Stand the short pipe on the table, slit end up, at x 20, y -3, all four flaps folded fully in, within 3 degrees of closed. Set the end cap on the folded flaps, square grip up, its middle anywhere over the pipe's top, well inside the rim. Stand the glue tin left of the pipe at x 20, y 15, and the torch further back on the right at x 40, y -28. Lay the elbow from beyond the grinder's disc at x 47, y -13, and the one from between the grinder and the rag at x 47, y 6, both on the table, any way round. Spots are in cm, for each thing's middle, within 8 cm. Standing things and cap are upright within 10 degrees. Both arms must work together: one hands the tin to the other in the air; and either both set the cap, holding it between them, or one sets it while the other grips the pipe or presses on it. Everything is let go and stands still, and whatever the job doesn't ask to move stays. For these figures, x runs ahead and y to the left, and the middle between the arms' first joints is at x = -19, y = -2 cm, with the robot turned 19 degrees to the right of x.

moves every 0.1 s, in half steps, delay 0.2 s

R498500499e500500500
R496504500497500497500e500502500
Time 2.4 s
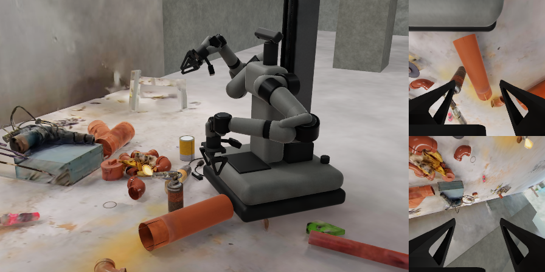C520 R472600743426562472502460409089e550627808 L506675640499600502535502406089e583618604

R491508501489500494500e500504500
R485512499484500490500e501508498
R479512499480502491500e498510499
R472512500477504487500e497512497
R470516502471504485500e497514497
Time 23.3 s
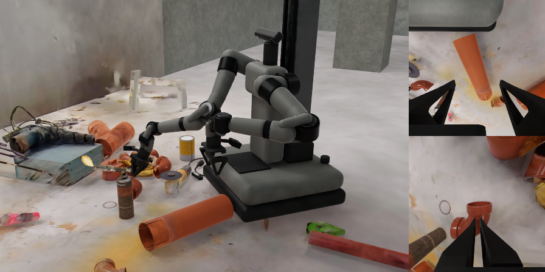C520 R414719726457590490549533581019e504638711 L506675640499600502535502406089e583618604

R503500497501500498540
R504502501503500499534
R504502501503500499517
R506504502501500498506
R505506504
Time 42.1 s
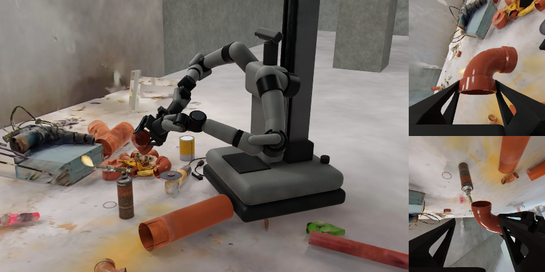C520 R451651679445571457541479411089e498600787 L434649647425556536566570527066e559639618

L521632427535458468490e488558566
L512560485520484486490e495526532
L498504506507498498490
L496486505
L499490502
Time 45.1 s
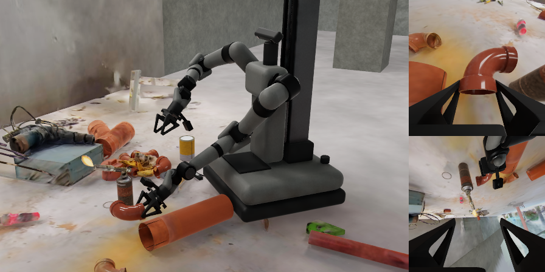C520 R451651679445571457541479411089e498600787 L433720636426552457447495585066e536655694

L498502512e488486515
L498500510e489486513
L499500508e489486513
L499500508e489486513
L499502508e489486513
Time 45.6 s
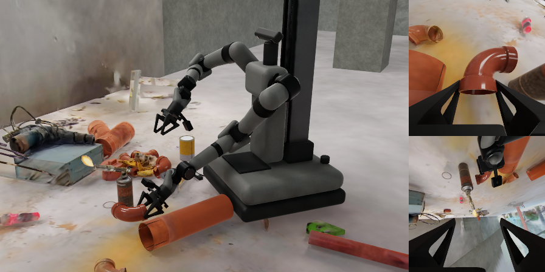C520 R451651679445571457541479411089e498600787 L434721638429554455444494583066e536655694

L500502506e489486513
L500502504e489486513
Le489486513
Le487486512
L496508499
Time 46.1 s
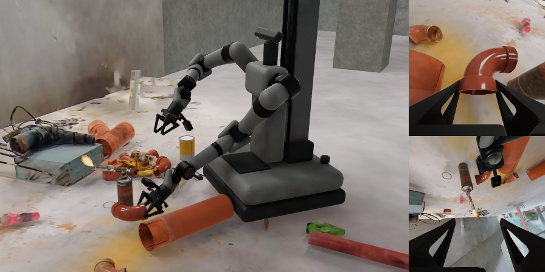C520 R451651679445571457541479411089e498600787 L434721639429554455444494582066e536655694

L494516498
L493518491
L495512485e504516459
L492508488e508518456
L494508487
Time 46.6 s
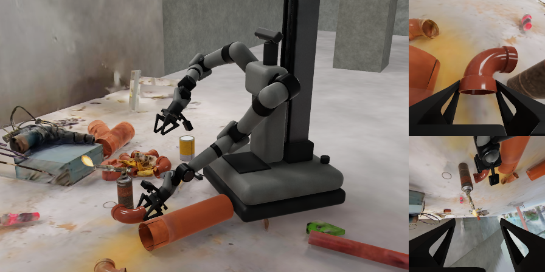C520 R451651679445571457541479411089e498600787 L433725640429555456443493582066e534654691

L497508486
L495504485
L497504486
L498504489e499504474
L498504489e499504474
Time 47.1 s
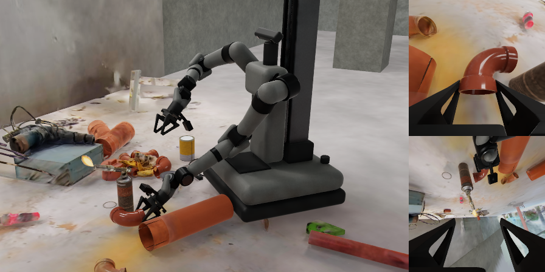C520 R451651679445571457541479411089e498600787 L432728640429555456444493583066e534656685

L499504487
L496502488
L495502485
L497504486
L497504486
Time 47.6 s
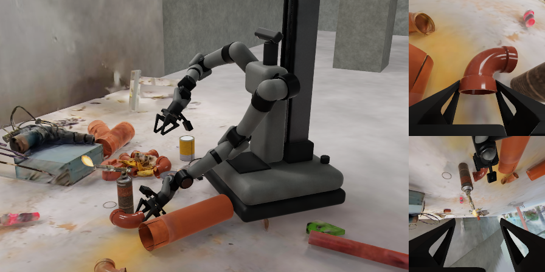C520 R451651679445571457541479411089e498600787 L431730640429555457444493583066e533655680

L495500485
L495500485
L499502487
L499500485e492490482
L503500486
